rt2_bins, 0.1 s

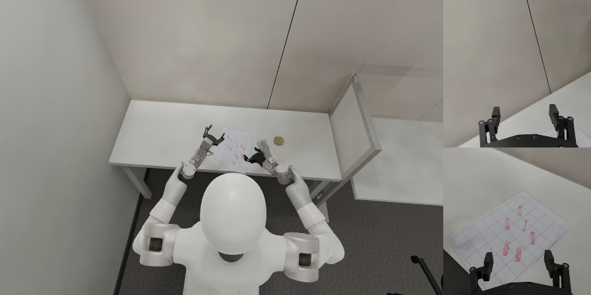R 555 -100 147, 69 55 -48, 64 -77 5, 71. L 588 94 282, 90 -43 9, -40 -88 -25, 71. Camera -121 31 1286, 52 2 -85, 8 -100 2

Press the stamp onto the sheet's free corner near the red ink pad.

0 124 106 118 116 147 125 0 128 128 128 128 128 128 0
